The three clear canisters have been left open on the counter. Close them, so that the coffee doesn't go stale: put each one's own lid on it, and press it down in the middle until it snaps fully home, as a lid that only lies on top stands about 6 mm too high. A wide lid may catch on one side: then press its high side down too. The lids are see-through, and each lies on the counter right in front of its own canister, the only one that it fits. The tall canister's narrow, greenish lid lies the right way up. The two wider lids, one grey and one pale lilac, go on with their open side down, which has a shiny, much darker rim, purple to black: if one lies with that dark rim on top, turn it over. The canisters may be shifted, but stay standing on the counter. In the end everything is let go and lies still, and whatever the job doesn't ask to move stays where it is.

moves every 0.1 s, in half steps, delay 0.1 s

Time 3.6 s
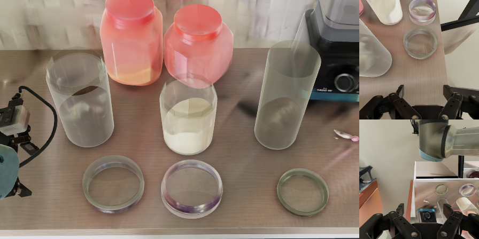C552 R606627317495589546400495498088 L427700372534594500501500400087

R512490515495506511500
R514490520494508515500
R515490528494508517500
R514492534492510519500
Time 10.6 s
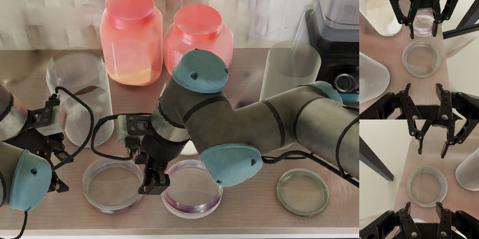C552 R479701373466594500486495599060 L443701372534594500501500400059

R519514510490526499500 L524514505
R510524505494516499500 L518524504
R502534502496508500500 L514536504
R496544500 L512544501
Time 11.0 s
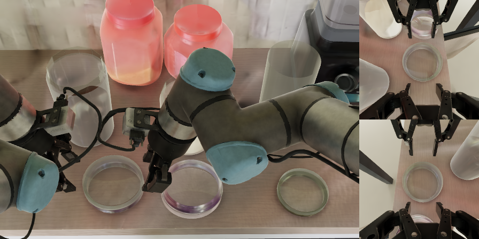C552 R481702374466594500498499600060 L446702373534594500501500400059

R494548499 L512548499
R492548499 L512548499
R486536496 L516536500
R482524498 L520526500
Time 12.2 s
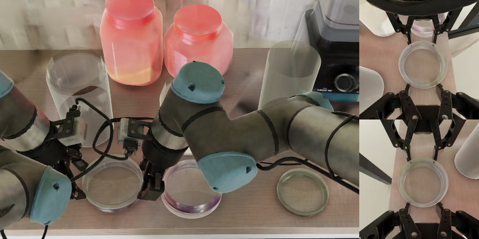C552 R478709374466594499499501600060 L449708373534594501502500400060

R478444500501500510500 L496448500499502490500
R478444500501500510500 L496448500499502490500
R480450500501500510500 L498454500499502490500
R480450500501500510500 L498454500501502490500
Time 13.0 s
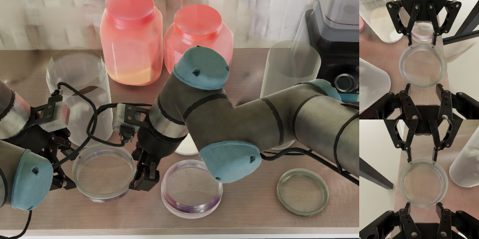C552 R475699374461592499499500600060 L446697373540592501502500400060

R478442500501500512500 L494448499499502490500
R480450500501500510500 L496454500501502490500
R480450500501500510500 L496454500501502490500
R480448500501500510500 L496454500501500490500
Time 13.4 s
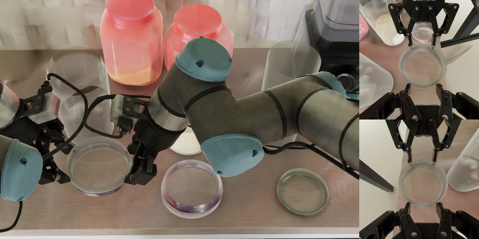C552 R473693374457590499499500600060 L444692373543590501502500400060

R480446500501500510500 L496452500501500490500
R478444500501500510500 L496450500499500490500
R478442500501500510500 L496448500499502490500
R478442500501498512500 L494448499499502490500
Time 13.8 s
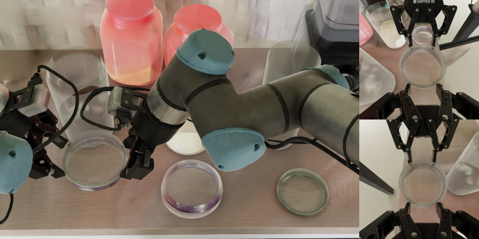C552 R472688374455589499499500600061 L443687373546589501502500400060

R480448500501498510500 L496454498501502490500
R480448498501498510500 L496454498501502490500
R480448498501498510500 L496454498501502490500
R478446498501500510500 L496452498501502490500
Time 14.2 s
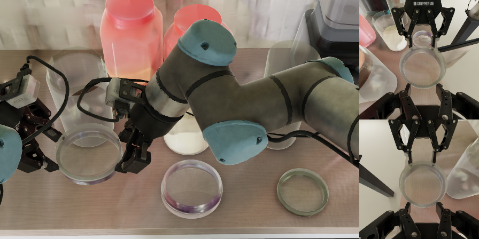C552 R470683374452588499499500600061 L441682373548588501502500400060

R478444500501500510500 L496450500501502490500
R478442500501500510500 L496450500499500490500
R478440500501500512500 L496448500499500490500
R480448500501500510500 L498456498499500492500
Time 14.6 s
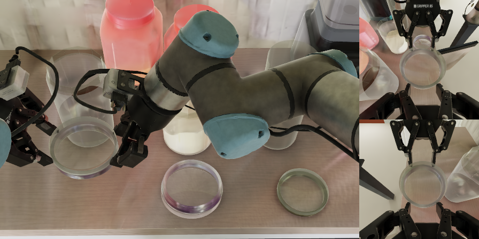C552 R468678374449586499499500600061 L440676373551586501502500400060

R478448498501500510500 L496454498501502490500
R478448498499500510500 L496454498501502490500
R478446498499498510500 L496452498501502490500
R476442499501498510500 L494450499501502490500
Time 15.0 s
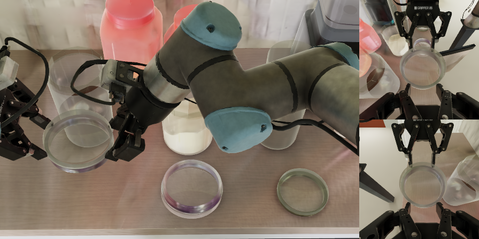C552 R467673374446584499499500600061 L438671373554584501502500400060

R476442499501498512500 L494448499499502490500
R476440499501500512500 L494448499499502490500
R478448500501500510500 L496454498499502490500
R482448502501500510500 L500454502501500490500
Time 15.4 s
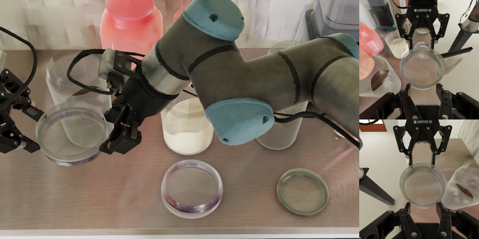C552 R465667374443582499499500600061 L437666373557582501502500400060

R485448506501500510500 L503454506501500490500
R487446509501500512500 L505452509501500488500
R489454509501500510500 L507460509501502490500
R488458517501498510500 L506466517499502490500
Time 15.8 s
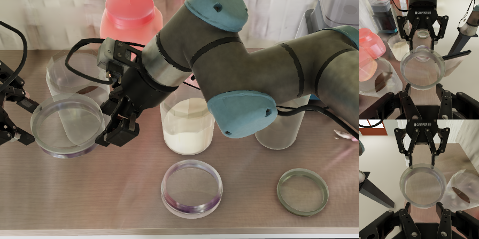C552 R464662375441580499499500600061 L436661374560580501502500400060

R487462525501498508500 L506470523499502492500
R488464533501498508500 L505474531499502492500
R487472527499498506500 L505480527
R489480531 L505486531
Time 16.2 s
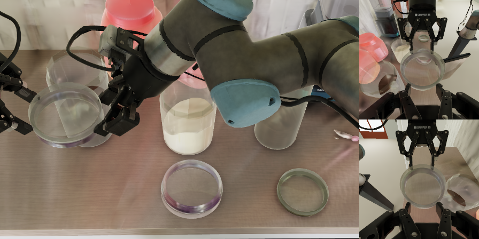C552 R464659377439579499499500600061 L436658376562579501502500400060

R488486535 L504492535
R487490541 L504496541
R487494545 L503498545
R487494547 L503498547
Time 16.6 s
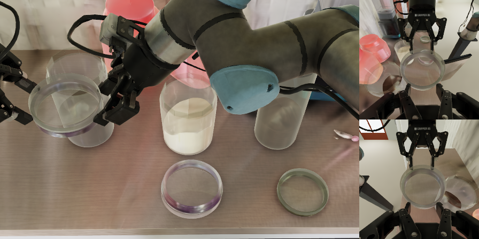C552 R463657382438579499499500600061 L436656381562578501502500400060

R487496547 L503500547
R487496547 L505500547
R487496541 L506500539
R487496541 L506500541
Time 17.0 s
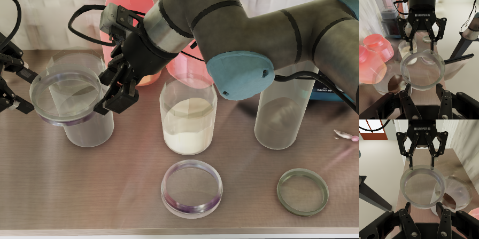C552 R463658388438579499499501600061 L435657387562578501502500400060

R487496541 L506500541
R487494543 L505498543
R487494547 L503498547
R485496547 L503500547
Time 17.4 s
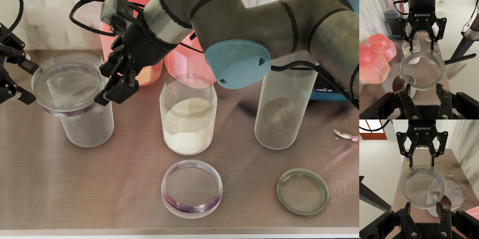C552 R463658392438579499499501600061 L435657391562578501502500400060

R487496549 L503500547
R487496547 L503500547
R487496541 L506500541
R488496537 L506500537
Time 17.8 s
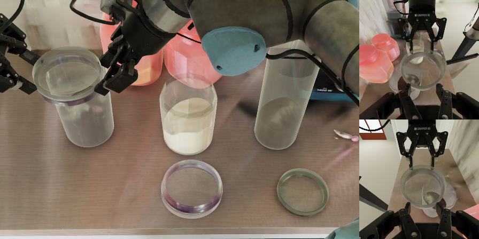C552 R462658398438579499499501600061 L434657397562578501502500400060

R488496535 L506500535
R489496531 L507500531
R489496529 L507500529
R489496527 L507498527
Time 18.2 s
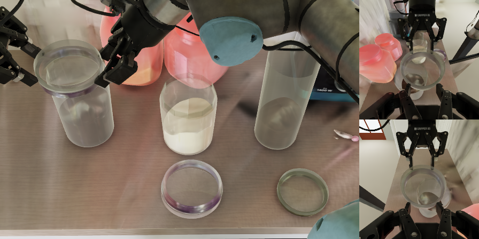C552 R462658403438579499499501600061 L434657402562578501502500400060

R489494525 L507498525
R489494523 L508498523
R490494521 L508500521
R490496519 L508500517
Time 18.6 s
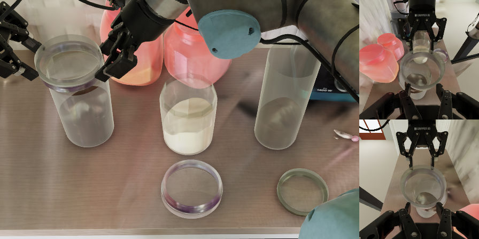C552 R461658406438579499499501600061 L433657405562578501502500400060

R490496515 L506500515
R491496513 L509500513
R491496513 L509500513
R491494511 L509500511
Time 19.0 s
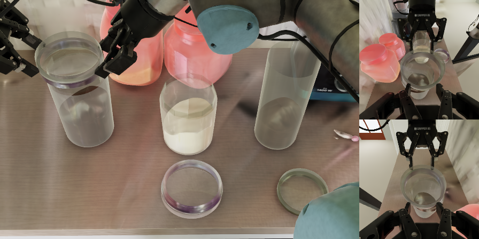C552 R461658408438579499499501600061 L433657407562578501502500400060

R491494511 L509498511
R491494509 L509498509
R491494507 L509498507
R491496507 L509500507
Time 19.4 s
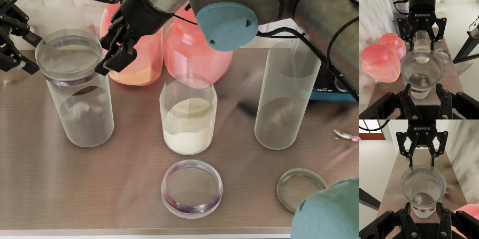C552 R461658410438579499499501600061 L433657408562578501502500400060

R491496507 L509500507
R491496507 L509500507
R491496507 L509500507
R491494507 L509500507
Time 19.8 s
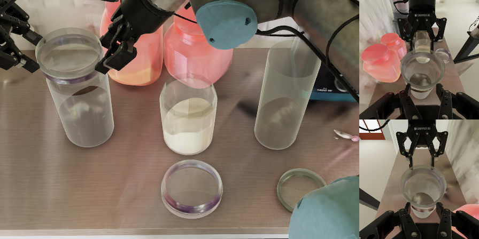C552 R461658411438579499499501600061 L433657410562578501502500400060

R491494507 L509498507
R491494507 L509498507
R491494507 L509498507
R491496505 L510500505
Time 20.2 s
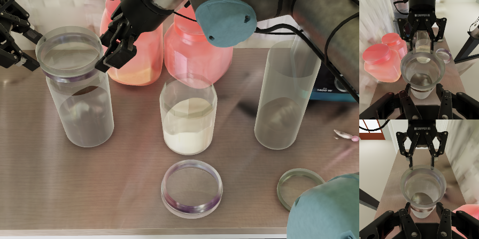C552 R461658412438579499499501600061 L433657411562578501502500400060

R492496503 L510500503
R492496501 L510500501
R492496499 L510500499
R492494499 L510500499
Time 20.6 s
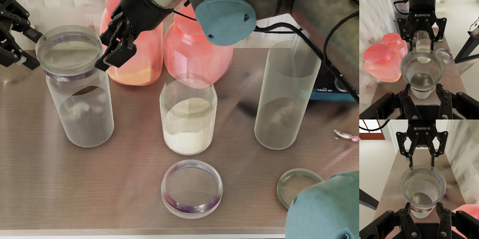C552 R461658412438579499499501600061 L433657411562578501502500400060

R492494499 L510498499
R492494499 L510498499
R492494497 L510498497
R492494497 L510500497
R492496497 L510500497
R492496497 L510500497
R492496497 L510500497
R492496497 L510500497
R492496497 L510500497
R496502496 L515506496
R499510492 L517514492
R499516492 L517520492
R499522492 L517526492
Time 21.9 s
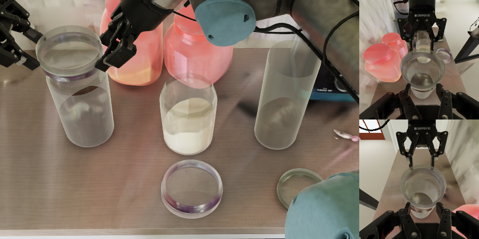C552 R461659412438579499499501600061 L433658411562578501502500400060

R499520494 L517528494
R498522496 L517530496
R496524496 L515530496
R496524498 L514532498
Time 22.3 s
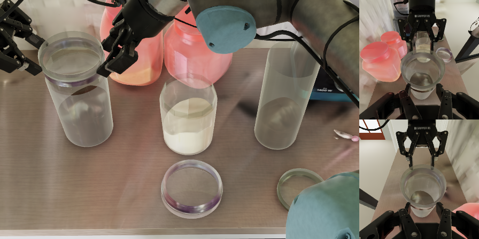C552 R461662412438579499499501600061 L433661411563578501502500400060

R506518497 L502526496
R514512498 L492518497
R516500498 L490500497
R516488500 L490484499
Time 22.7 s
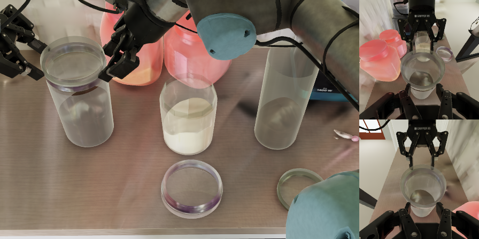C552 R461665411438578499499501600061 L433663410563578501501500400060

R514478502 L488470501
R512474501 L492460503
R508476501 L494464503
R506472499 L506464503500500500490
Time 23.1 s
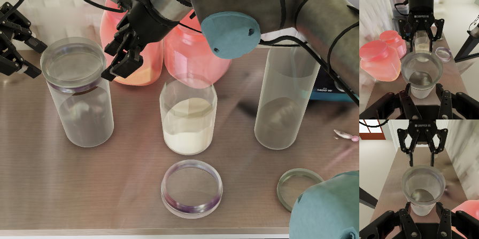C552 R463663411438578498498501600060 L432660410563578500501499400060

R507472495 L516466504500500500490
R507472495 L520470502500500500490
R507476489 L530476503
R508480483 L538482502502500500481
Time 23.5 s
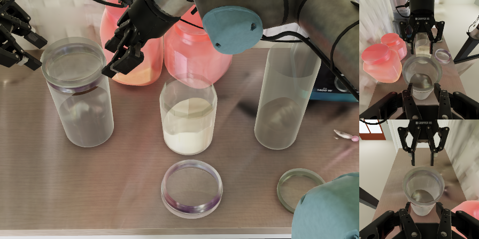C552 R463661411438578498498501600060 L434657411563578500501499400050

R508484479 L542486503502500500483
R506492479 L536490502502500500483
R507494477500500502508 L538492502502500500467
R507496473502500502508 L540494500500500500479
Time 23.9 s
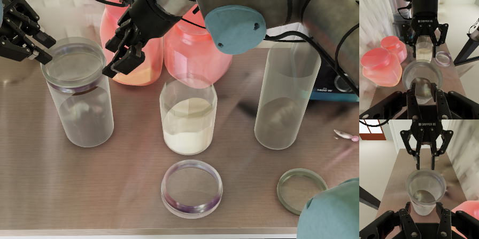C552 R464659409438578499498501600060 L438655411563578501501500400035

R507498469502500502508 L542496501500500500484
R505498474500500500508 L536496500500500500484
R505500470500500500505 L538498500500500500479
R505500468 L540498500500500502483
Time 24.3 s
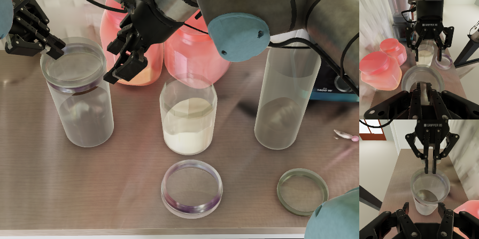C552 R465659406437578499498500600068 L443655411563577500501500400016

R506500466 L540500500500500502483
R506502462500500500508 L534508500500500502483
R506502462500500500505 L526514501500500500495
R506502462 L518520500
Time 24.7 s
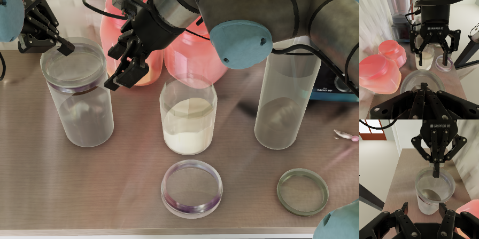C552 R465660402437578499498500600072 L447655411563578500501500400000

R505500470 L510518501
R504498480 L506520501
R503498488 L502518500
R501498492 L502520500
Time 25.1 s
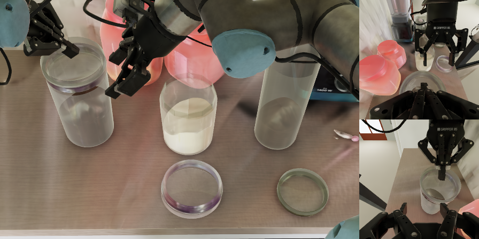C552 R466660399437578499498500600076 L448656411563578501501500400000

R500498496 L500520500
R500498496 L500522500
L500522500
L500520500
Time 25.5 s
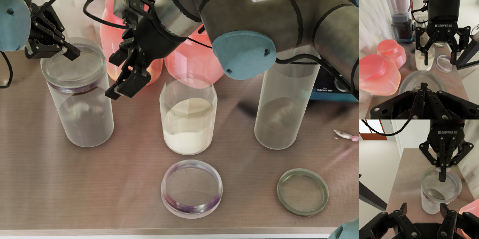C552 R466660398437578499498500600076 L449658411563577501501500400000

L498518500
L500512502
L500510500
L500504500
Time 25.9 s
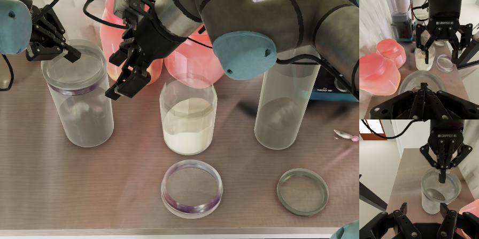C552 R466660398437578499498500600076 L449659411563577501501500400000

L500500500
L500496500
L500494500
L500490500
L500488502
L500488502
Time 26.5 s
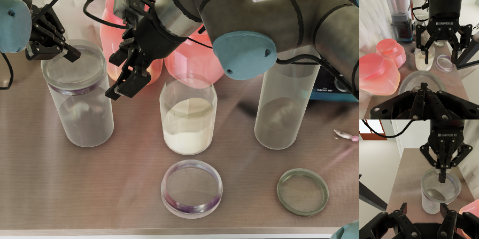C552 R466660398437578499498500600076 L449658411563578500501499400000

L500488502
L500488500
L500490500
L500490500
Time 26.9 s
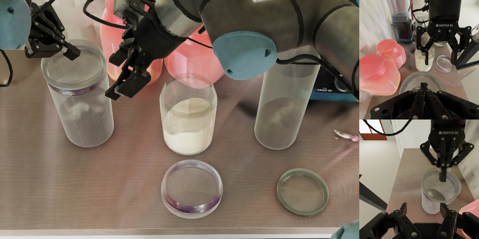C552 R466660398437578499498500600076 L449657411563578500501499400000

L500490500
L500490500
L500488500
L500488500
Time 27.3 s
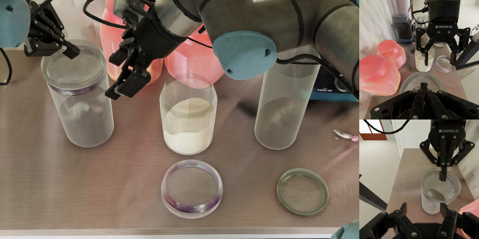C552 R466660398437578499498500600076 L449656411563578500501499400000

L500488502
L500490502
L500490502
L500492500
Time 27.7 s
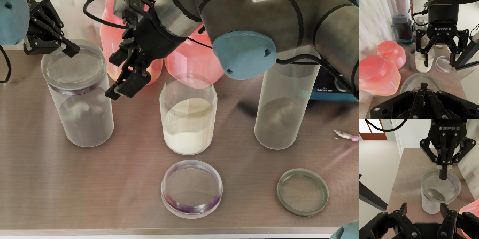C552 R466660398437578499498500600076 L449655411563578500501499400000

L500494500
L500494500
L500496500
hold
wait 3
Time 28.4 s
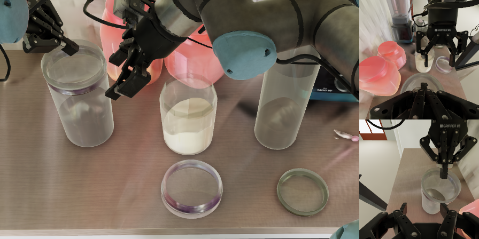C552 R466660398437578499498500600076 L449654411563578500501499400000

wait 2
R509504495 L507500491500500502514
R515508488 L512500479
R518510486 L513500475
R524508483 L515502469500498502507
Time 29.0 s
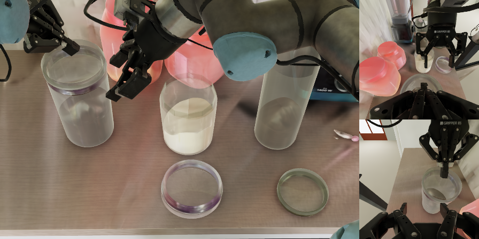C552 R467661397437578498498501600076 L450654410563578500501500400011

R526510481 L518502464500498502495
R524508483 L516504468500498502493
R526510481510490499500 L518504466
R526512479518480498500 L518504464500500504500
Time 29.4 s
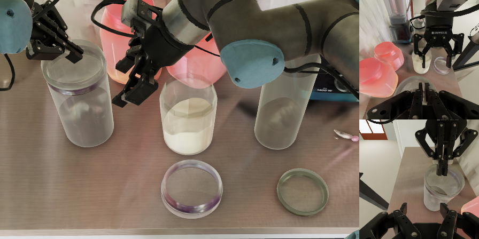C552 R469662395437578498498501600076 L451654406562578501502500400007

R524510483520476498500 L518502468
R526512481526470499500 L518502464500500504507
R528512481530464499500 L518502462500498504507
R526510483526468499500 L516502466500498502507
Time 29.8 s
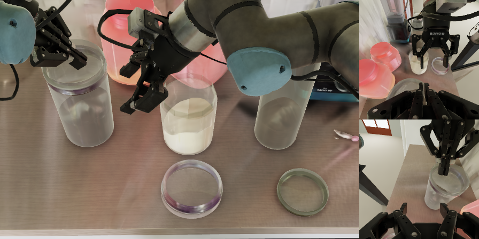C552 R472664393438578499487491599076 L454654402561579501502500400006

R528512481528464499500 L518504464500498502510
R528512479530462499500 L518504464500498502505
R526510481526466499500 L518504468
R526512481530464499500 L518504466500500504507
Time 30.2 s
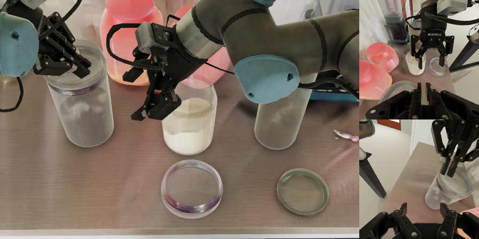C552 R475666390438579499472480594076 L456654397560580501503500400016

R528512479532462499500 L518506464500500504505
R524510483528468499500 L515506469
R528512481530464499500 L518508468500498504507
R530512479530460499500 L520510466
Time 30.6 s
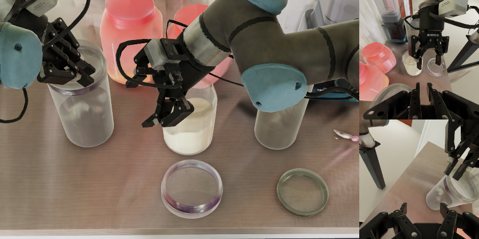C552 R478667388439579499459469586076 L458654393559581501503500400020

R526510483526466499500 L515510471500498504500
R528512481528464499500 L517512470499498506506
R529514477530460499500 L518516468499498506500
R524512481526468499500 L515514473
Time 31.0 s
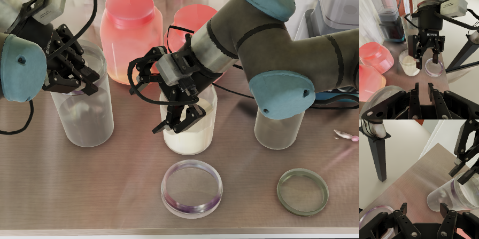C552 R482669386439579499446460574076 L460655390557582502504500400024

R526512481528464499500 L517516474499498506507
R528514479530460499500 L517520472499498506500
R524510483526468499500 L515516477
R528512481528464499500 L517520476499498506507
